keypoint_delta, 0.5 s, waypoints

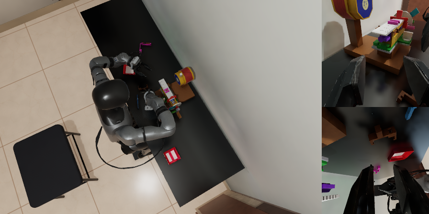R -84 1151 431, -22 76 61, -98 -20 -9, 24. L -81 1137 541, 85 9 -52, -52 0 -85, 47. Camera 1257, 0 96 28, 100 0 0

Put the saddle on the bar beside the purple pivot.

R484549521511497504504515483 L500500500498500496502500504
